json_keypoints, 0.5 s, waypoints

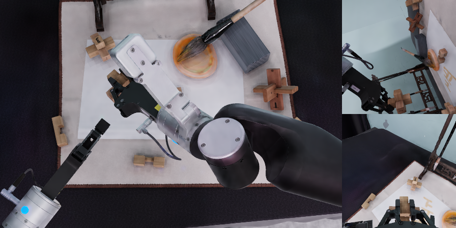R 416 83 216, 63 60 -48, 69 -72 0, 17. L 343 125 176, 79 -61 1, 19 22 -96, 32. Camera 143 -5 860, 31 1 -95, -3 -100 -2
{"right": {"points": [340.3, 10.9, 274.2, 403.4, 96.9, 216.1, 429.2, 70.0, 216.2]}, "left": {"points": [247.9, 198.6, 174.7, 347.6, 130.6, 151.4, 337.7, 119.0, 201.2]}}

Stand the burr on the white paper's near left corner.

{"right": {"points": [340.6, 10.9, 274.2, 409.7, 90.6, 216.1, 423.5, 76.1, 216.1]}, "left": {"points": [268.9, 251.4, 178.1, 341.7, 159.2, 142.4, 314.0, 137.2, 181.2]}}
